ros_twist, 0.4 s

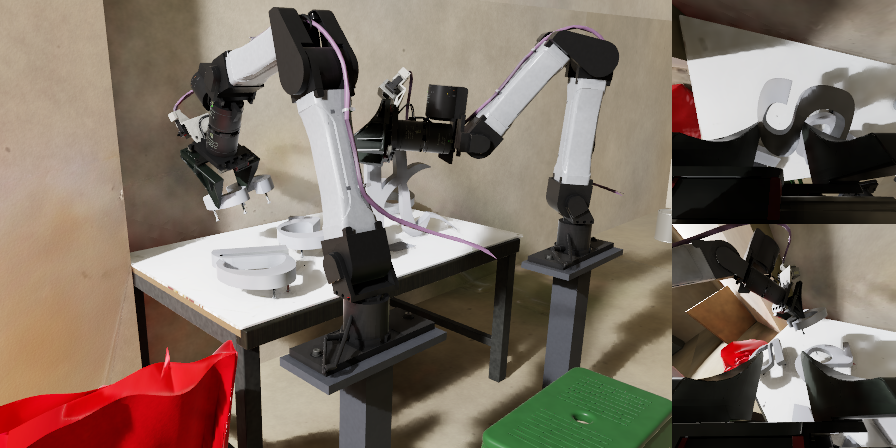R 294 52 215, 68 73 8, 68 -59 -43, 59. L 455 215 125, 50 -14 -85, 10 -97 22, 63. Camera -538 835 378, 71 -65 -26, -67 -74 0

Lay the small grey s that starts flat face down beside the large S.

right_twist: {linear: {x: 0.004, y: 0.018, z: -0.003}, angular: {x: 0.03, y: -0.03, z: 0.03}}
right_gripper: {position: 0.058}
left_twist: {linear: {x: -0.105, y: 0.046, z: 0.060}, angular: {x: -0.36, y: 0.25, z: 0.15}}
left_gripper: {position: 0.046}
